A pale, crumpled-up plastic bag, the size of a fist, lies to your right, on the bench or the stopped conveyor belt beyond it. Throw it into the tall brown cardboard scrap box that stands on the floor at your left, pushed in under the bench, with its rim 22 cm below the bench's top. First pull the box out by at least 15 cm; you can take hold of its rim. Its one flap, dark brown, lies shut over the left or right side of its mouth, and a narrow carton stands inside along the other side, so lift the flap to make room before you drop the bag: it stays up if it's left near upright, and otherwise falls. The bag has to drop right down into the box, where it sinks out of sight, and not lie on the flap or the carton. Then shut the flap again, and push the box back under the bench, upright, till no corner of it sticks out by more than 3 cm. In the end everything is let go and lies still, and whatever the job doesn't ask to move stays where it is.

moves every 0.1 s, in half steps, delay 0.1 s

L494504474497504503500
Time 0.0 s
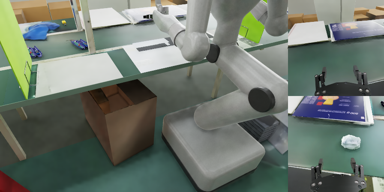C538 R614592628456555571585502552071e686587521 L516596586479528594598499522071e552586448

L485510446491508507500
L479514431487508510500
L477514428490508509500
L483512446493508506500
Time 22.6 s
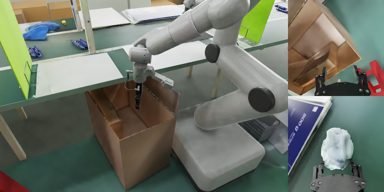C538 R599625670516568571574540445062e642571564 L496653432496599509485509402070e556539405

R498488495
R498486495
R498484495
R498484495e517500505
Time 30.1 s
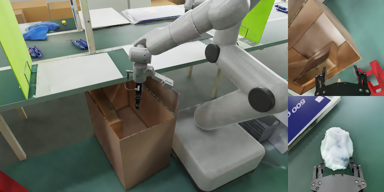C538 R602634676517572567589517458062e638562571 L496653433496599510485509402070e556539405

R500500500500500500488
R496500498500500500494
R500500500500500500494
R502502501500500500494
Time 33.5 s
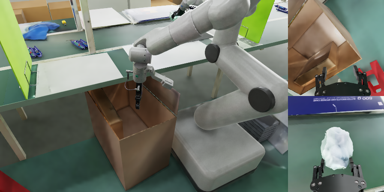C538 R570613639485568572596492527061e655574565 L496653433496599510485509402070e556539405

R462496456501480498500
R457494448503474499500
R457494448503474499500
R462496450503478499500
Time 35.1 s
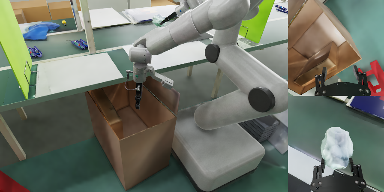C538 R541610599444563554565493576061e657577560 L496653433496599510485509402070e556539405

R462498445500480504500
R455494436502476505500
R468494457502484505500
R471494456502484505500
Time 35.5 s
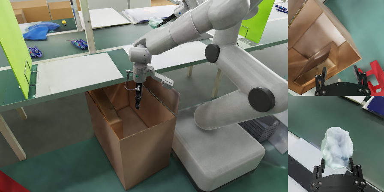C538 R534611588436562545555495584061e656577560 L496653433496599510485509402070e556539405

R465496443500478504500
R461496432500476504500
R472494456503486503500
R476496453500484504500
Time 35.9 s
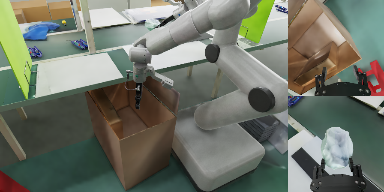C538 R528611578429560536543496590061e655576561 L496653433496599510485509402070e556539405

R473498439500478506500
R473500433502476505500
R482498454501484503500
R483498452500484504500
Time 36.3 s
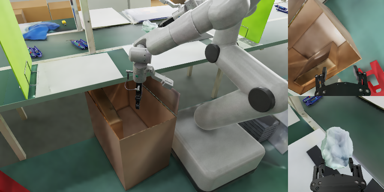C538 R523611566423558526530497595061e654576562 L496653433496599510485509402070e556539405

R481500436500480506500
R481502425500476504500
R484498450500484504500
R484498450500484504500e491502494
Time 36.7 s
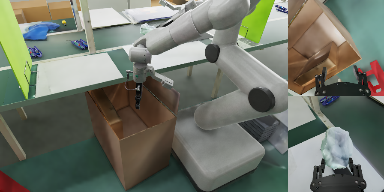C538 R520612554418556515517498599060e652575562 L496653433496599510485509402070e556539405

R483502437498478504500
R482504423498476504500
R487502452500484504500
R486502449500484504500
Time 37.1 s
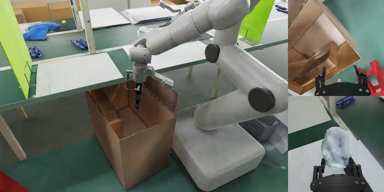C538 R517612542415553503503500600060e650575562 L496653433496599510485509402070e556539405

R484504437500480504500
R483502426500476504500
R487500452500484504500
R492504451500486504504
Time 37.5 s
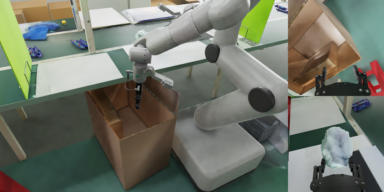C538 R515613530414551491489500599060e647575562 L496653433496599510485509402070e556539405

R492508436498482504500
R492510423498478504500
R493504454501486503500
R497508455501486503500
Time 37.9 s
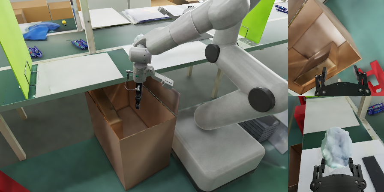C538 R513615518415549480478501597060e644575561 L496653433496599510485509402070e556539405

R499512439500482504500e490510483
R502516427498480504500e489512478
R505516424497482503500
R506518427498482504500
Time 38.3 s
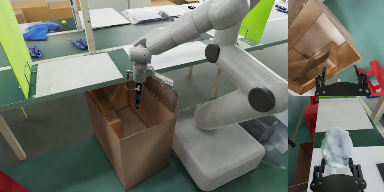C538 R514617506417547470466500594060e642576558 L496653433496599510485509402070e556539405

R508518428498482504500
R510520428498482504500
R509520426498482506500
R510520428498484504500e489516468
